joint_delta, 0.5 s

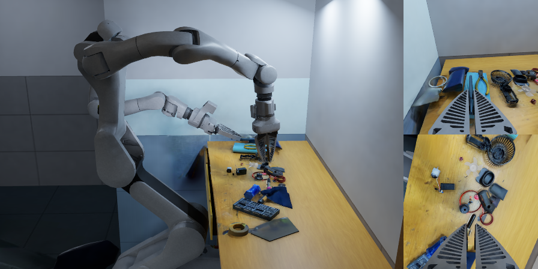R joints 25 -5 -136 -64 45 -15 60, 607 -53 99, 8 -2 -100, 90 42 6, 16. L joints 122 0 -9 -142 -2 39 -8, 486 275 61, 91 -1 -42, -1 -100 0, 9. Camera 539 -1766 817, -10 93 -34, 99 11 0

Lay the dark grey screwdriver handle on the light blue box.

R446483498576534449501499 L501500498538498459496491
